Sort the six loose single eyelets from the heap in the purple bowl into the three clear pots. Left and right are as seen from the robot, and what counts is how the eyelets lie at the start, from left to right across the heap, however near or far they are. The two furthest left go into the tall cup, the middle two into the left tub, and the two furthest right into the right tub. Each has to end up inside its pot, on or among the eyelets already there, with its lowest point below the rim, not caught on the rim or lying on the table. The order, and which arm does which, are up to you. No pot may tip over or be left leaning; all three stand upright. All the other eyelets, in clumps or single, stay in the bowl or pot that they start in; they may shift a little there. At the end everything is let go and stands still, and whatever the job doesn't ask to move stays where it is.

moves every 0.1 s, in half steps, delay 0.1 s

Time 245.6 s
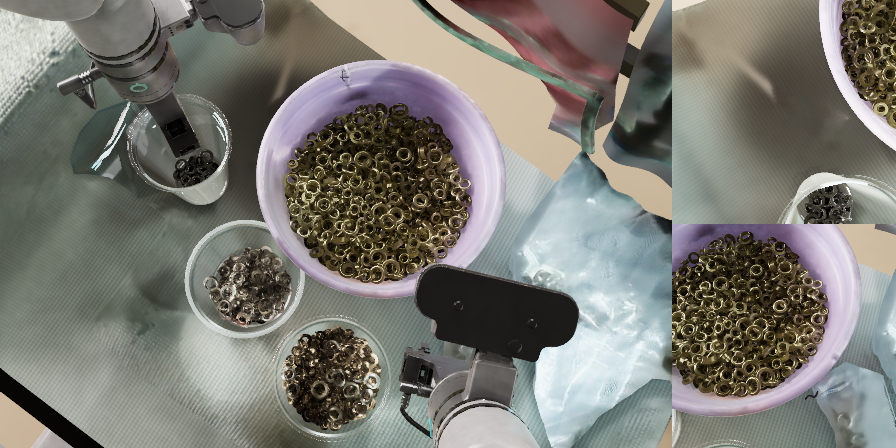C575 R526657259506595530598500478039e514603190 L463662314502600501545501410015e410576311

L487554494
L497550495
L499558498
L498548497
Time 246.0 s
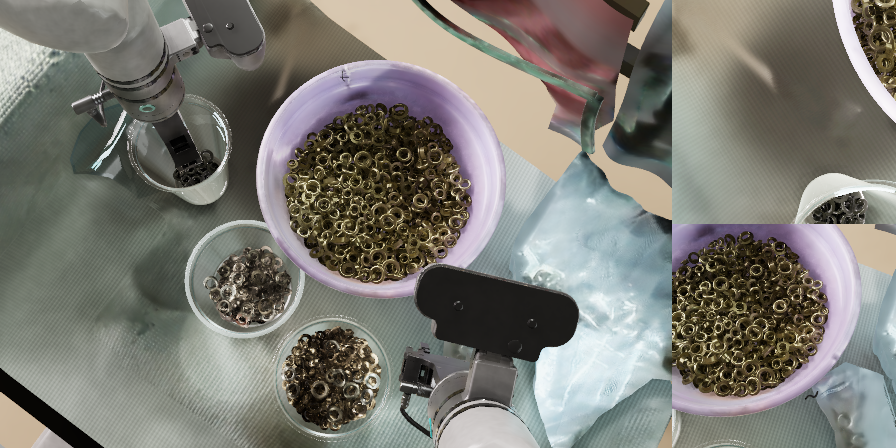C575 R526657259506595530598500478039e514603190 L461672314500600501544501410015e410580309

L500532496
L501518497
L499508498
L500504500500500500514
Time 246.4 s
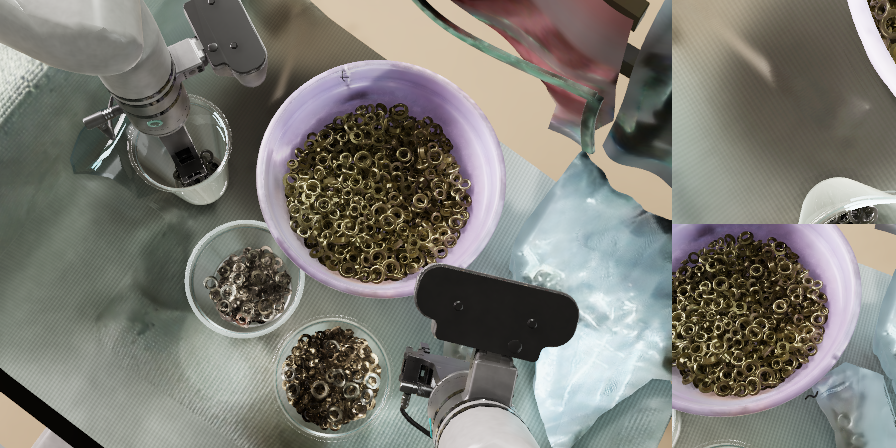C575 R526657259506595530598500478039e514603190 L461678314500600500545500411015e411582307

L500504500500500500511
L500484500500500500508
L500464500
L507436500503502493500
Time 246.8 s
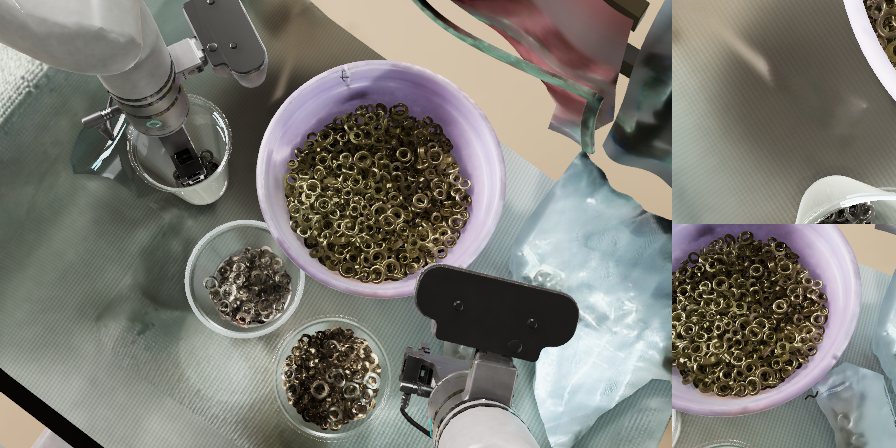C575 R526657259506595530598500478039e514603190 L461675313500600500545500411025e410581308

L516416499507504486500
L537424495509506480500e474492515
L557440489511508476500e492500503
L554460484511508476500
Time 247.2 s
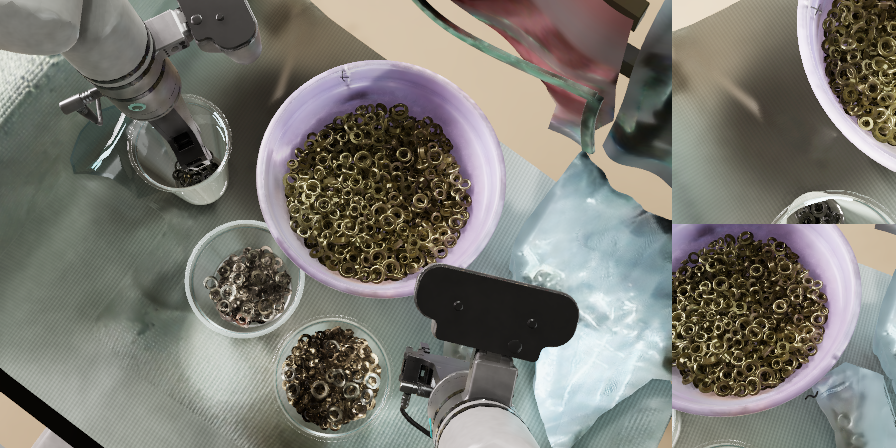C575 R526657259506595530598500478039e514603190 L470660311514599506541500409025e406579311

L542472487510510479500
L518488498505504490500
hold
L498502504
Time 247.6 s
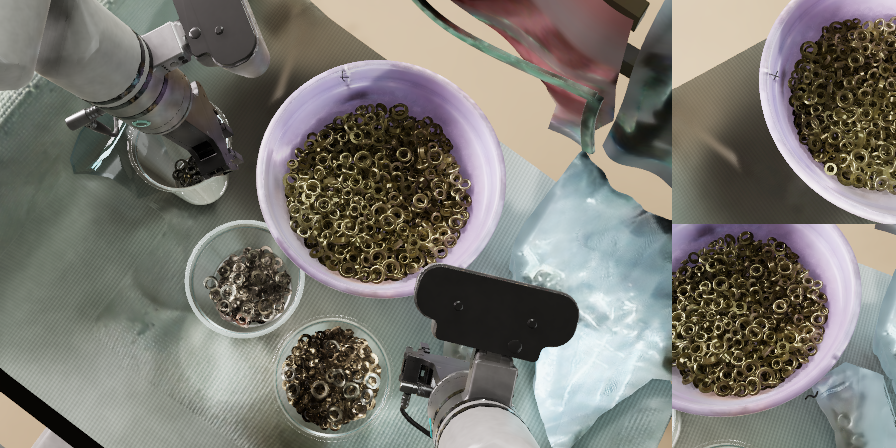C575 R526657259506595530598500478039e514603190 L475656310523597509537500407025e405579311

hold
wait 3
L516512495500500500512
L534522490500500500512
L553530478500502500508
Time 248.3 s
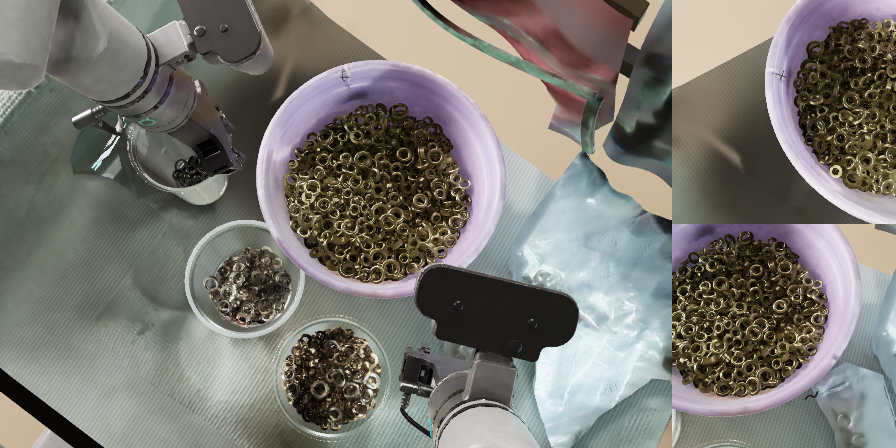C575 R526657259506595530598500478039e514603190 L478659310523597510538500408035e408580309

L560534476
L563536472
L541522479
L538526481
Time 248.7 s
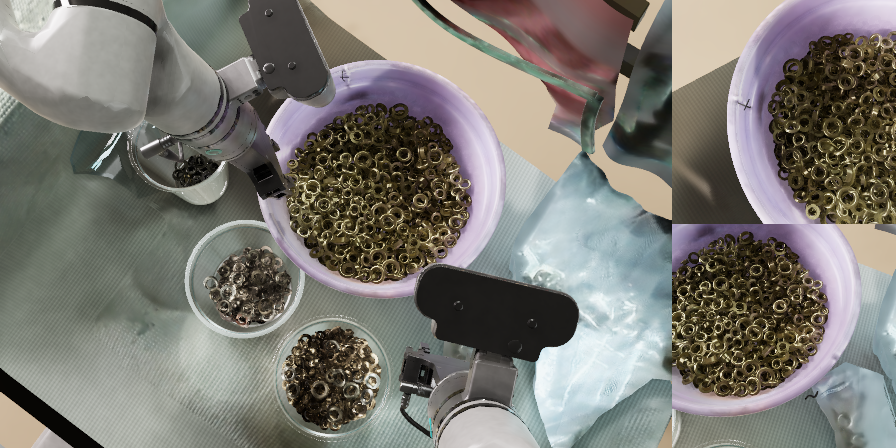C575 R526657259506595530598500478039e514603190 L488665306523597510538500407037e418581303

L544542484
L553548475
L538530478
L524534482
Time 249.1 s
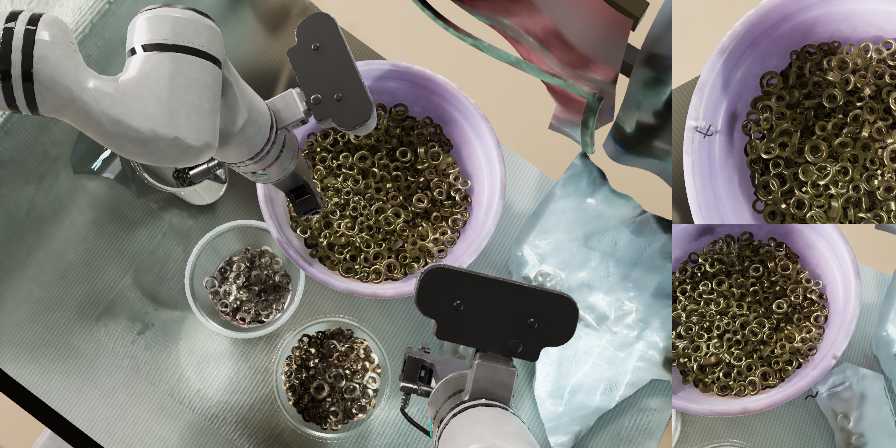C575 R526657259506595530598500478039e514603190 L496673304523597510538501407037e426582296

L521550489
L515542486
L512522485
L506510491e508492497
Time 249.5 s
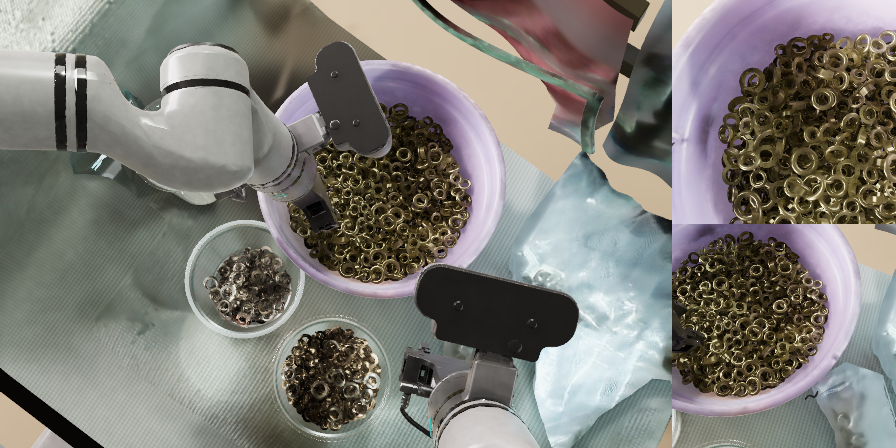C575 R526657259506595530598500478039e514603190 L499681303523597510538501407037e431582290

L504504495e503490505
L502504499500500500463
L501504502500500500463
L497506499500500500475
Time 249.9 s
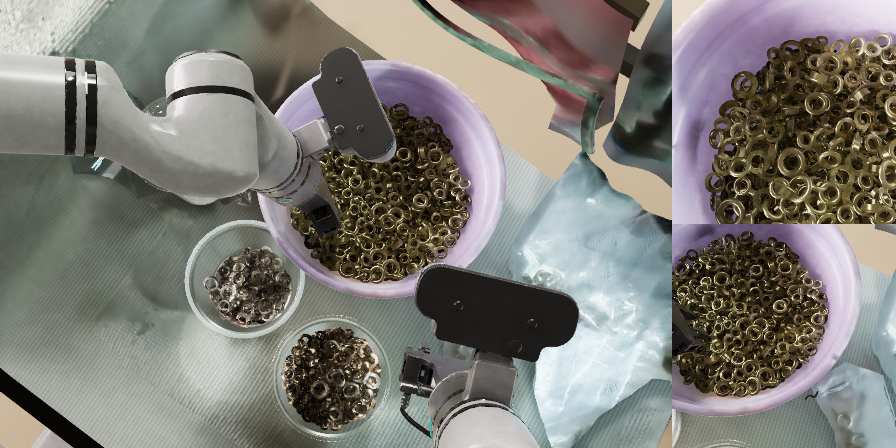C575 R526657259506595530598500478039e514603190 L500682303524597510537500407015e432582290

L498504497500500500485
L498488497500500500485
L498472497498500501485
L489448505499504503490
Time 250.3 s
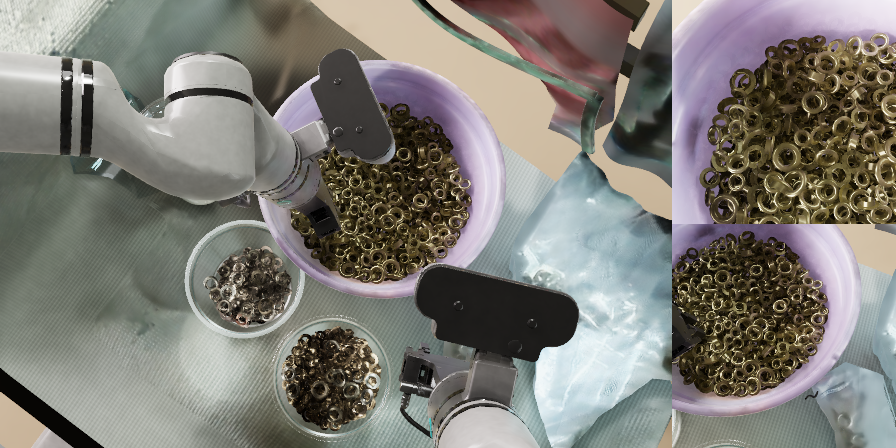C575 R526657259506595530598500478039e514603190 L500680302524597509537500407015e431581291

L484430508499504506490
L472428516501506509490e486454549
L463428517499508510490e484452549
L469444515498508508490
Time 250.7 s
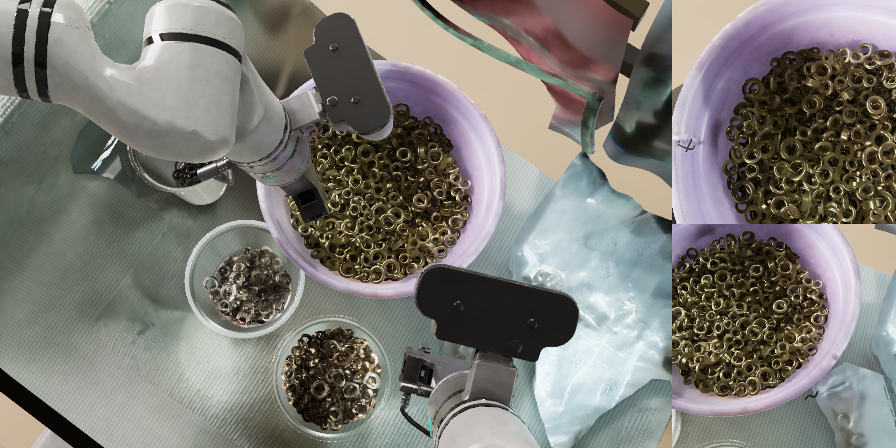C575 R526657259506595530598500478039e514603190 L494665303519598507533500405015e428575300

L478462514498506508490
L489482502499504506490
L498494501
hold
